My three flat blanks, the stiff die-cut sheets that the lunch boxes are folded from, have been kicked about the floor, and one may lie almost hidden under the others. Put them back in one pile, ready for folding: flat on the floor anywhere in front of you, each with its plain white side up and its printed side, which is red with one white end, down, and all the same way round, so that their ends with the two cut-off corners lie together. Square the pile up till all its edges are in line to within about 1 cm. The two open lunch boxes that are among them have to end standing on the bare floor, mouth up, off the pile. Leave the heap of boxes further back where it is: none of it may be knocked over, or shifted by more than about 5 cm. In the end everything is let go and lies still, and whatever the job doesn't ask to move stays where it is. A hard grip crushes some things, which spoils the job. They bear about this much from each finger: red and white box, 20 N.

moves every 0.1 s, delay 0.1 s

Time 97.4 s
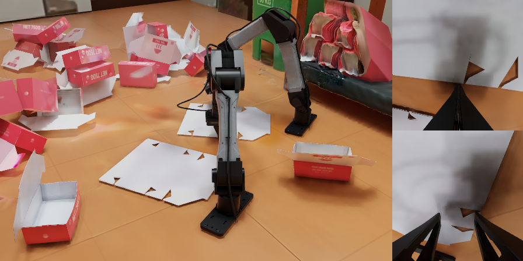C529 R535680632505599486507514599060 L520684570500600500600500499000

L500511500
R499499498 L500511500
R499499497 L500511500
R499498493500500501500 L500511500
R499497491500501503500 L500511500
R499495490500503509500 L500511500
R500495489499504514500 L500511500
R499494490498506519500 L500511500
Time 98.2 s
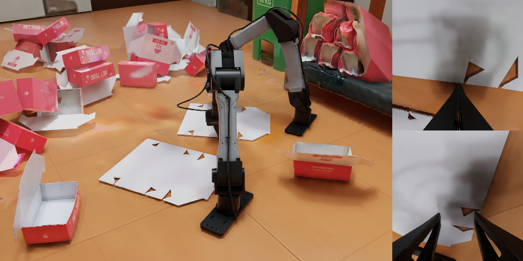C529 R535678630498599488507513599060 L520684570500600500600500499000

R495493493498507523500 L500511500
R493492496497508525500 L500511500
R491491497496508526500 L500511500
R489486496492508523500 L500511500
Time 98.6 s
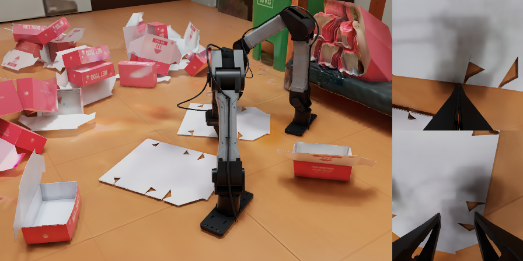C529 R537675628476596488512515598060 L520684570500600500600500499000

R487482495487509520500 L500511500
R487477494481509516492 L500511500
R490476491476508512492 L500511500
R493474490473505511492 L500511500
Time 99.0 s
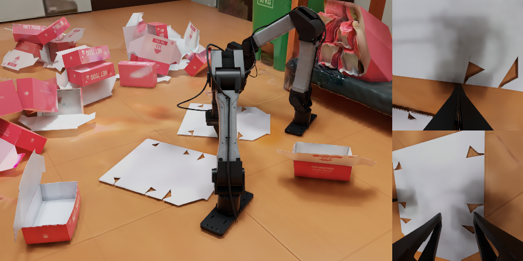C529 R535669629459589480519529594053 L520684570500600500600500499000

R493472489471503511500 L500511500
R496477486469501510489 L500511500
R498481484468499510490 L500511500
R498482482468498510491 L500511500
